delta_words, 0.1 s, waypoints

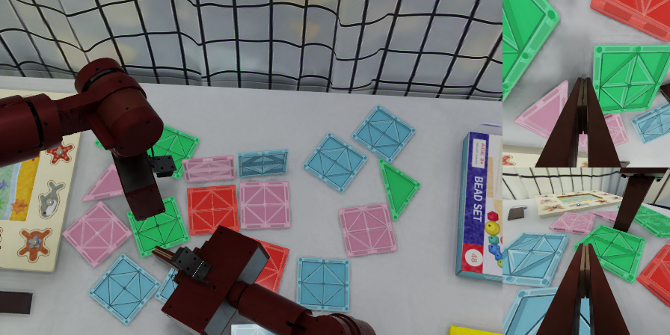R -127 899 265, -77 41 49, 54 0 84, 0. L -159 903 358, 4 99 -10, 35 -10 -93, 0. Camera 917, 0 91 41, 100 0 0

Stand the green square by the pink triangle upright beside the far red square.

R up 3 away 1 tipaway 0 L right 2 down 1 near 10 tipaway 0
